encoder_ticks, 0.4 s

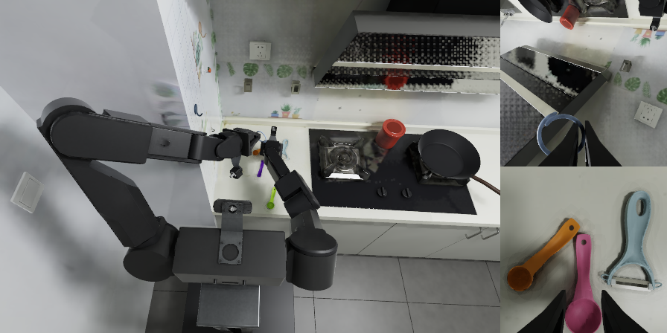R joints -44 4 40 -49 -33 -31 56, 619 -124 59, 46 -4 -89, -9 -100 0, 31. L joints -25 -164 52 127 8 -11 -18, 343 -48 553, 60 -65 -46, 48 75 -45, 6. Camera -185 -45 1271, 51 1 -86, 5 -100 1
1546,2096,2502,1496,1676,1698,2688,31,1760,180,2645,3490,2136,1920,1846,6

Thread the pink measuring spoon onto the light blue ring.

1546,2096,2502,1496,1676,1698,2688,32,1698,195,2645,3509,1969,1933,1825,0
